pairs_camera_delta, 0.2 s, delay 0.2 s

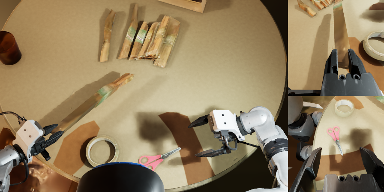R 137 117 757, -84 35 42, -15 -89 44, 75. L -239 94 807, 64 -41 65, 69 68 -24, 17. Camera 851, 5 -43 -90

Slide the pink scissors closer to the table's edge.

R: rotation rx=-0.1 ry=-0.1 rz=+0.0 grip=+1 | L: position x=+2 y=+12 z=+33 rotation rx=-2.9 ry=+1.6 rz=-1.5 grip=-17
